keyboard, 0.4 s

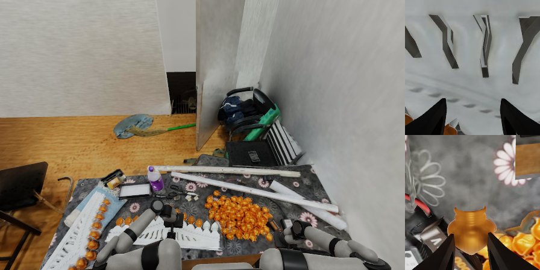R 414 1110 277, 1 100 2, -100 1 3, 29. L -140 1147 380, 1 100 0, -100 1 4, 48. Camera 1213, 1 73 69, 100 -1 0

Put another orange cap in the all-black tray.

R> d54 f7 s18 x7 L> a1 x1
